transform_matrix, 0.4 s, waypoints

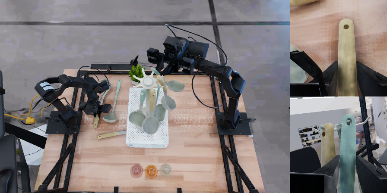R 54 -35 503, -83 54 14, 50 83 -24, 19. L 47 316 18, -53 -3 -85, 14 98 -13, 21. Camera -283 4 1034, 42 2 -91, 1 -100 -1
right matrix: 0.250 0.498 -0.830 0.054 0.133 0.832 0.539 -0.035 0.959 -0.245 0.142 0.503; gripper: 0.019
left matrix: -0.834 0.143 -0.534 0.047 0.190 0.981 -0.035 0.316 0.519 -0.130 -0.845 0.018; gripper: 0.021

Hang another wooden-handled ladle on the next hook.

right matrix: 0.146 0.527 -0.837 0.053 -0.042 0.849 0.527 -0.024 0.988 -0.042 0.146 0.497; gripper: 0.003
left gripper: 0.004
